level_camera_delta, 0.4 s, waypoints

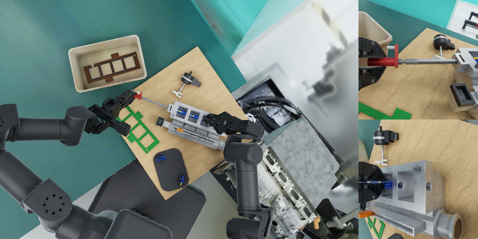R 111 1407 61, -55 81 19, -34 0 -94, 4. L -197 1436 170, 55 66 51, -24 71 -66, 16. Camera 1532, 0 100 5, 100 0 0

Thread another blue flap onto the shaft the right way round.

R500500500500500500496 L509500497500500500484
